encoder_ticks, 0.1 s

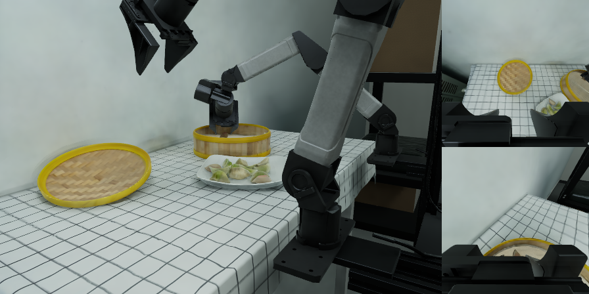R joints 22 139 112 -43 56 68, 523 -223 52, 49 -70 -52, -83 -56 -2, 49. L joints 0 74 84 -51 1 0, 333 303 290, 75 -2 -66, -1 -100 2, 72. Camera -154 813 303, 54 -81 -24, -83 -55 -1
2298,3625,3318,1555,2690,2819,49,2047,2893,3004,1465,2060,2046,72

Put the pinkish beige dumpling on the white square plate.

2295,3632,3312,1565,2671,2814,50,2047,2893,3004,1465,2060,2046,73
